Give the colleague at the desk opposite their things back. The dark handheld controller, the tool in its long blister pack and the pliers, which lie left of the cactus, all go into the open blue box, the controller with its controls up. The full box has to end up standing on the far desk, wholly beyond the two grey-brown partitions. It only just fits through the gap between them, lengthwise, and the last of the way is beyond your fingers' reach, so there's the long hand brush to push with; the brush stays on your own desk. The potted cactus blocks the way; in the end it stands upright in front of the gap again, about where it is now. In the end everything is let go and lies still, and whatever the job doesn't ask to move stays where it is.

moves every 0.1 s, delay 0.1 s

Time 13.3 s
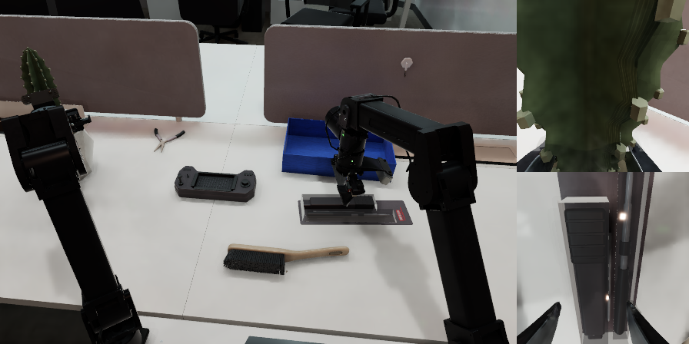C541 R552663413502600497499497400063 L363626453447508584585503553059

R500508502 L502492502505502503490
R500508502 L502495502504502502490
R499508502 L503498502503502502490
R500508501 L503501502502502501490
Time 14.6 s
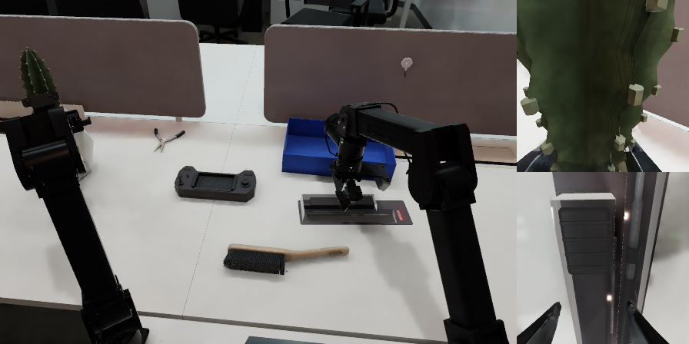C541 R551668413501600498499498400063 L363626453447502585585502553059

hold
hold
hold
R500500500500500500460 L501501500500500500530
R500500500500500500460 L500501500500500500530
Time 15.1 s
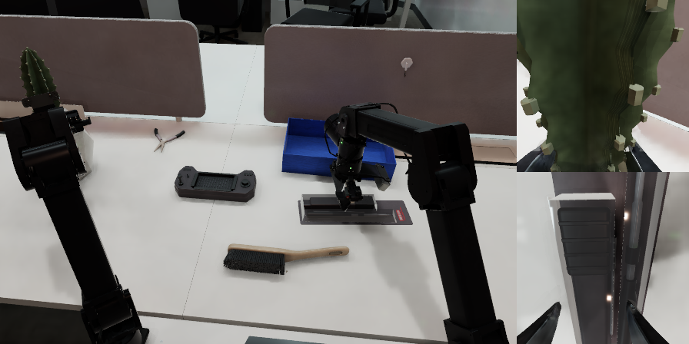C541 R551668413501600498499498400057 L363626453448502585585502552060

R500500502501500500460 L500501500500499500525
R500500500500500500462 L497498499501498500506
R500501500500500500462 L496497498
R500501500500500500462 L496497498
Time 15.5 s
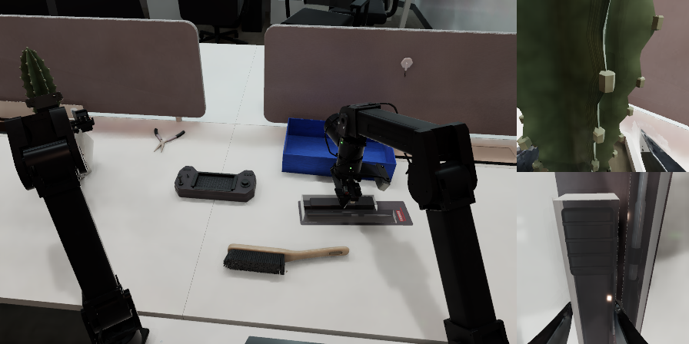C541 R551668414501600498499498400039 L365627454450503586586502550086

L497498498
R500496500 L500498496
R500491500 L503498494
R500487500 L510498482
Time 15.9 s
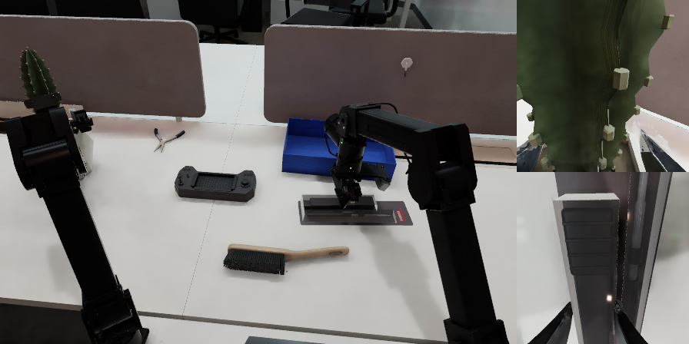C541 R551668414502600498499498400039 L364627453449503586586502551086

R500484500 L516495472
R500482500501500500490 L520493468
R500480499 L520494468
R501475500502500501490 L524496470500500501500
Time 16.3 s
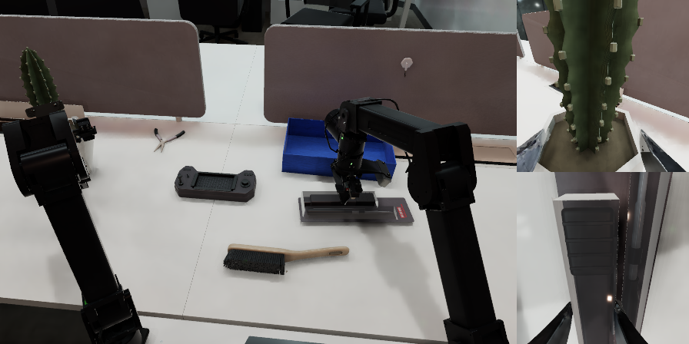C541 R551665414502600498499498400039 L370627443448503586586502552086

R501471500 L527497473499501500500
R503469499503499501490 L532498481497502500500
R505469497 L537501488495504499500
R508473495 L538505496492505498500
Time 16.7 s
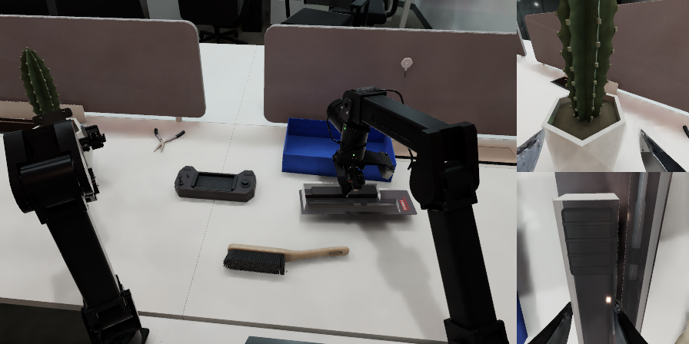C541 R552657414501600500499500400039 L380626433450505586586502550086

R510476495501498500490 L538507502491505498500
R511479494 L538508505490505498500
R511481495502497500490 L537509505489504498500
R511483495502497500490 L537509505489504498500
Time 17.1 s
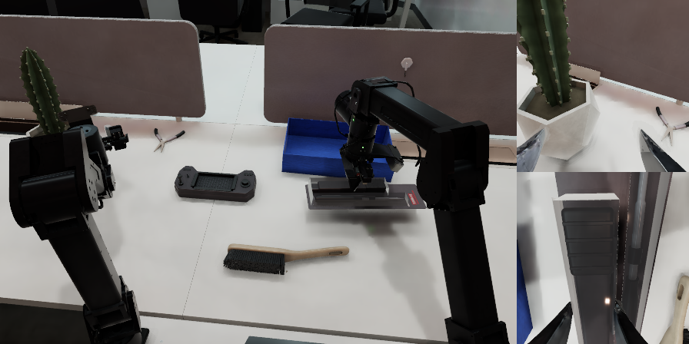C541 R555651413501600500500500400039 L395627434456514589590504544086

R512486494 L536507505490505498500
R513488494501498499490 L536507505490505498500
R513487494 L537506506490505498500
R513488494501497499490 L537506506490504498500
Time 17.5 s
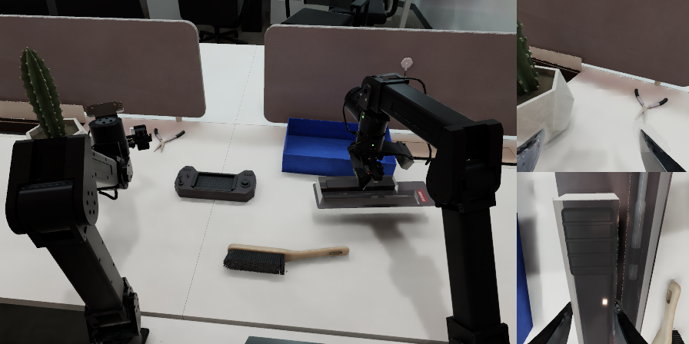C541 R560649411502600500502500400039 L409629436463526589593507537086

R513488494501497499490 L537506505491504498500
R513489494501497499490 L537506504491504498500
R513490494 L537507505491504498500
R513490494501498500490 L537508505490504498500
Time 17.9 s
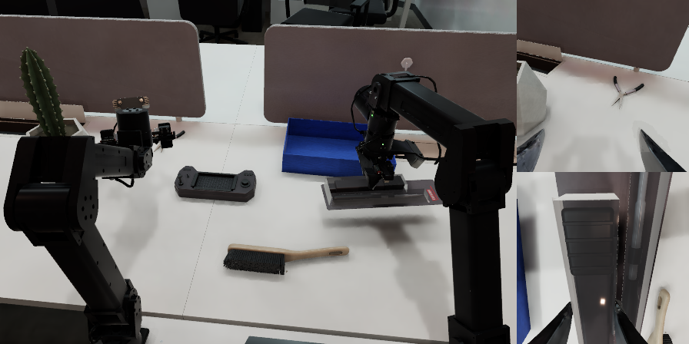C541 R565647409503600500505500400039 L424630439469536588595509529086

R513490494501497499490 L536509505489504498500
R513490494501497499490 L536508504490504498500
R513490494502497499490 L536509504490505498500
R513490494502497500490 L537509504490505498500
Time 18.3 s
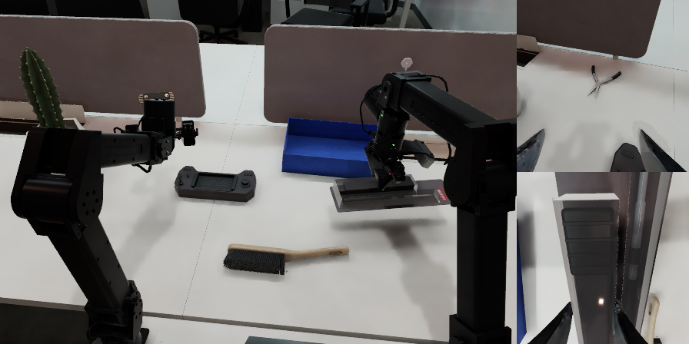C541 R569646406504600499507499400039 L439632441476546585597509522086

R514490495502498499490 L537508504490504498500
R513491496502498499490 L537508504490504498500
R513491495501497499490 L536508504489504498500
R513491495501497499490 L536508503489504498500
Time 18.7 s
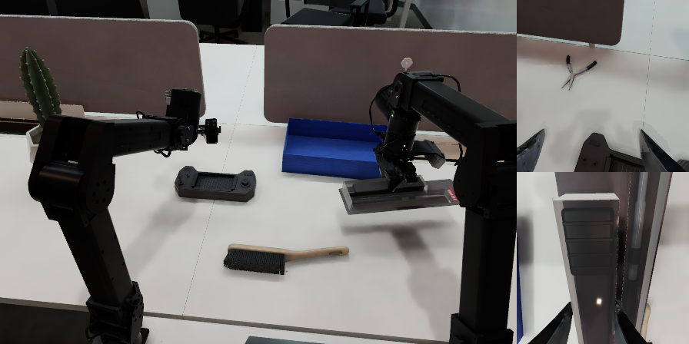C541 R574645404504600500509499400039 L453634444484556581599508514086

R514491495501497499490 L536509503490504498500
R513491494501497499490 L536509503490504498500
R513491494 L536509503490505498500
R513491494502498499490 L537509503490505498500
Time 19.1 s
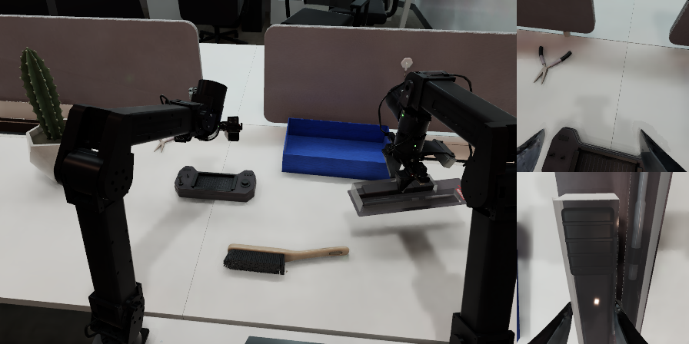C541 R579644403505600499512499401039 L467636447490565575599507508086

R514491494501497499490 L538509503491505499500
R514491495501497499490 L538510502491505499500
R514491495501497499490 L537511502492505499500
R513491494501497499490 L536511503492505499500
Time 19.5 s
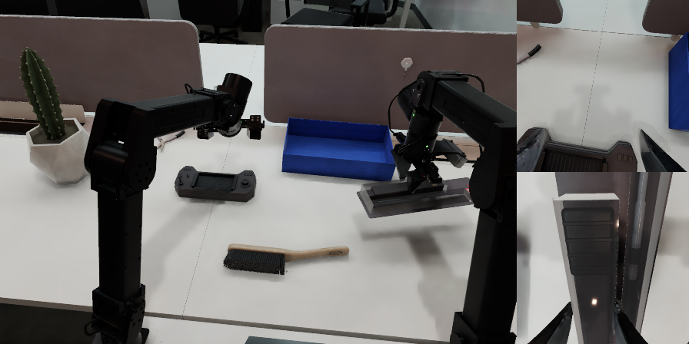C541 R584643401505600500514499401039 L482638449496572569600505501086

R513491494501497499490 L536512503493505499500
R513491493501498498490 L536513503494505499500
R514491493501498498490 L535513504495506500500
R514491494501497499490 L535514504496506500500
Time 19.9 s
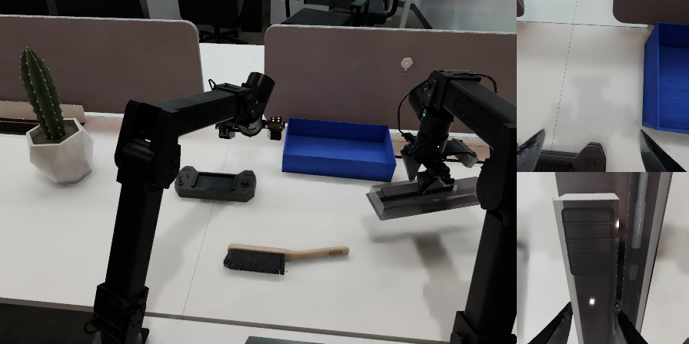C541 R589641399506600500516499401039 L496642452501576565600503494086

R513492494501497499490 L533514504498505500500
R508493495 L522511501498503501500
R512492494501498499490 L518508501498503501500
R517491493501497498490 L516507502
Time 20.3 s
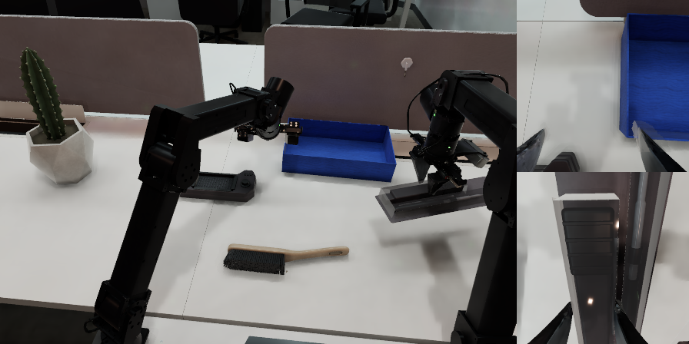C541 R593640397507600499518498402039 L507646454505577563599503489086

R519490492501497498490 L516508502499503500500
R515491493501497498490 L515508500499503501500
R512492494501497499490 L512505500
R510493495 L509504500
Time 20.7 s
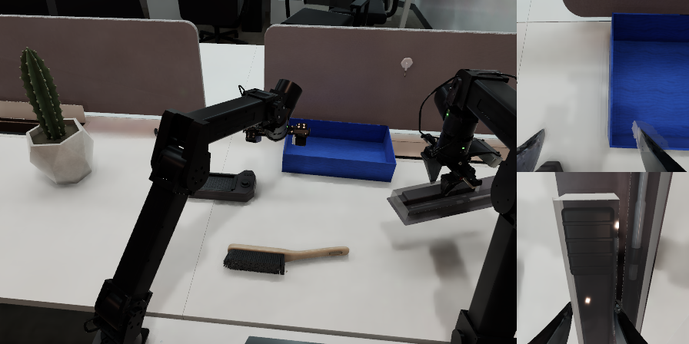C541 R599639395508600500521498402039 L512649456507577563599502486086

R509493496 L507504499499502501500
R508493496501498499490 L506504500
R508493496 L507504500
R508493496 L508504499
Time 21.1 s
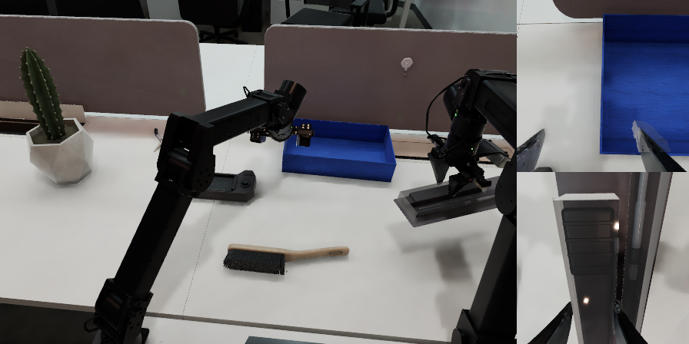C541 R602639394508600500522498403039 L515650457508577563599502485086

R505493497 L505504497
R502494498 L502502497
R501494498 L500501498
R501494499 L499501498
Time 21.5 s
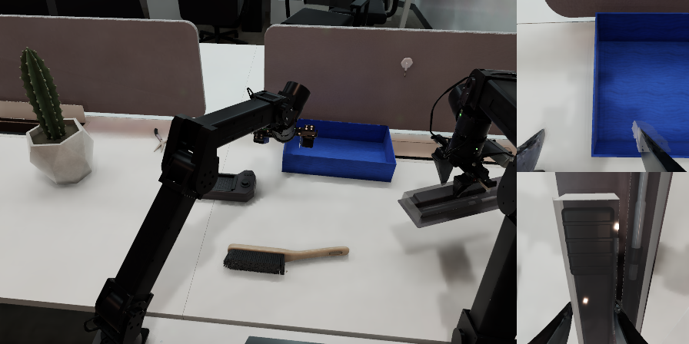C541 R604638393508600500523498403039 L517650457508577563599502484086

R501495499 L499501498
R501495499 L499501498
R501495499
R501497500
